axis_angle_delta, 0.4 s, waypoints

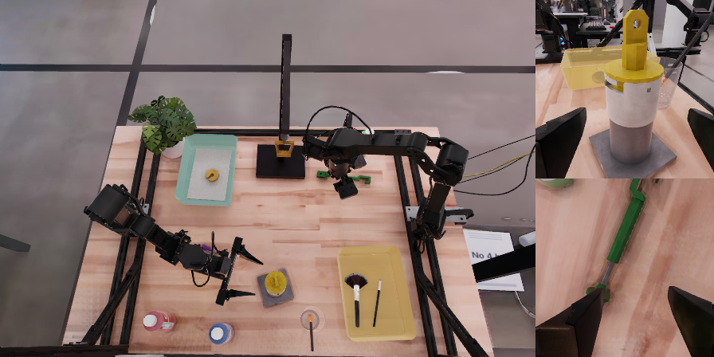R 159 -198 67, 11 -16 -98, -95 -30 -5, 49. L -165 59 105, -23 -96 -18, -97 24 0, 79. Camera -296 12 1025, 43 2 -90, 1 -100 -1

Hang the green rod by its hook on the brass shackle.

right position: 2.9 -1.9 -0.6; rotation: -0.29 0.11 -0.95 25.9; gripper: 5.0
left position: 0.0 0.0 0.0; gripper: 8.0
